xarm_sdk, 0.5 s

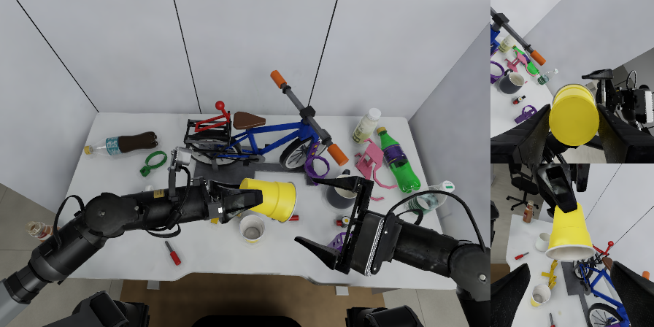R 162 -107 407, 42 86 -28, 85 -26 46, 95. L 185 -2 419, 26 -95 -19, -52 -30 80, 51. Camera 1 -6 850, 49 2 -87, 3 -100 -1
right.set_servo_cartesian([161.8, -106.7, 406.5, 121.5, -57.5, 126.8])
right.set_gripper_position(806)
left.set_servo_cartesian([185.4, -1.6, 418.9, 103.3, -34.6, 7.5])
left.set_gripper_position(435)

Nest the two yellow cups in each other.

right.set_servo_cartesian([169.6, -90.8, 401.9, 121.3, -57.5, 126.7])
right.set_gripper_position(723)
left.set_gripper_position(421)
